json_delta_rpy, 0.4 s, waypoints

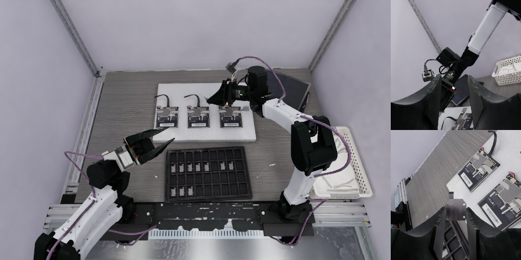R 404 -29 207, 32 92 -23, 67 -39 -63, 24. L 157 109 370, 19 -83 52, -77 -45 -45, 33. Camera -168 15 963, 50 2 -87, 0 -100 -2

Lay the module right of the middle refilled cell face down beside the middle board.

{"right": {"position": {"x": 47.3, "y": -16.3, "z": -80.0}, "rotation": {"roll": -31.5, "pitch": -13.0, "yaw": 19.2}, "grip": 0.15}, "left": {"position": {"x": 8.1, "y": -2.4, "z": -19.1}, "rotation": {"roll": 1.8, "pitch": 4.9, "yaw": -0.2}, "grip": 0.36}}
